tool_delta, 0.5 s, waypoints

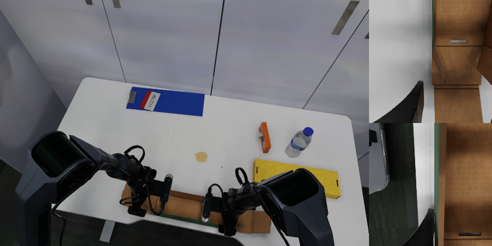R 137 943 202, -8 100 1, 17 0 98, 80. L -131 878 253, 1 100 0, -17 0 -98, 99. Camera 958, 0 85 52, 100 0 0

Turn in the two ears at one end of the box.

R500500501500500500498 L500502530500499501459
